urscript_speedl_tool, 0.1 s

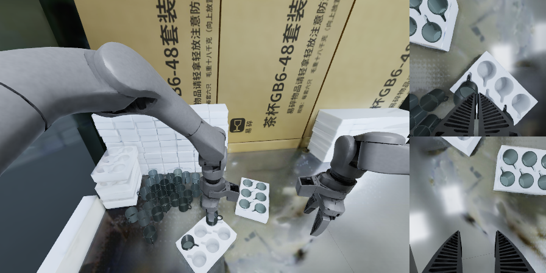R 387 595 335, 0 100 1, 22 -1 98, 74. L 26 664 389, 0 100 0, -11 0 -99, 5. Base. Camera 778, 0 55 84, 100 0 0

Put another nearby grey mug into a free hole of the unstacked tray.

speedl(in_tool([0.000, 0.000, 0.000, 0.00, 0.00, 0.00]), a=5) # right
rq_move(97) # right
speedl(in_tool([0.000, 0.001, 0.015, 0.00, 0.00, 0.00]), a=5) # left
rq_move(255) # left
set_base([0.000, 0.000, 0.00])
